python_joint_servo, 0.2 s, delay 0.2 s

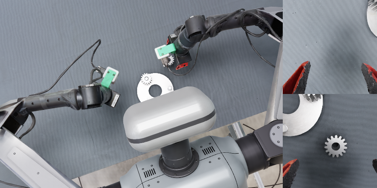R joints 24 139 -61 -15 -72 -9, 379 -153 81, 0 25 -97, 100 -2 -1, 90. L joints -25 144 -42 30 85 -56, 324 120 112, 17 -19 -97, -72 -70 1, 68. Camera 95 76 1314, 15 -6 -99, -34 -94 0
right.servo_j([0.423, 2.417, -1.057, -0.267, -1.265, -0.165])
right.gripper.move(0.090)
left.servo_j([-0.438, 2.513, -0.725, 0.526, 1.479, -0.981])
left.gripper.move(0.068)

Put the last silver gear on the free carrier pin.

right.servo_j([0.391, 2.437, -1.092, -0.296, -1.250, -0.178])
left.gripper.move(0.069)
